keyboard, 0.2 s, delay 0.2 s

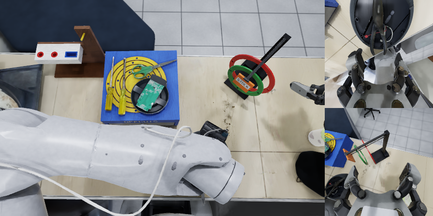R 388 457 212, -21 58 79, 97 0 25, 121. L 103 605 -15, 9 100 -2, 84 -8 -54, 83. Camera 753, 0 96 28, 100 0 0

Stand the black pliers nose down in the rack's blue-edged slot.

L> d1 f10 x1
